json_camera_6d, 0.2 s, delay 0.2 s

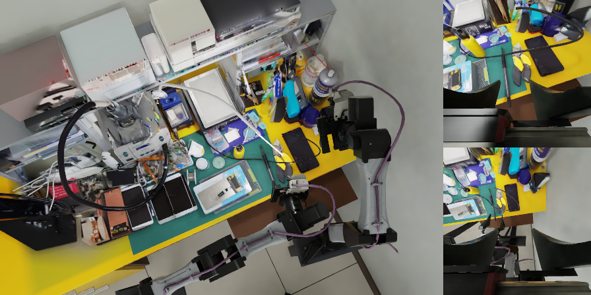R 329 -25 1211, -14 -18 97, 96 -25 9, 83. L 214 118 1433, -14 -81 57, 99 -10 11, 70. Camera 1463, -1 -27 -96
{"right": {"position": [0.329, -0.025, 1.211], "rotation": [-0.226, -0.952, -0.207, 0.964, -0.248, 0.091], "gripper": 0.083}, "left": {"position": [0.214, 0.118, 1.433], "rotation": [0.032, -0.581, -0.813, 0.989, -0.097, 0.109], "gripper": 0.070}}

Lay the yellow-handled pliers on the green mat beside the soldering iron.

{"right": {"position": [0.329, -0.025, 1.211], "rotation": [-0.226, -0.952, -0.207, 0.964, -0.248, 0.091], "gripper": 0.084}, "left": {"position": [0.164, 0.144, 1.316], "rotation": [0.151, -0.565, -0.811, 0.974, 0.225, 0.024], "gripper": 0.087}}
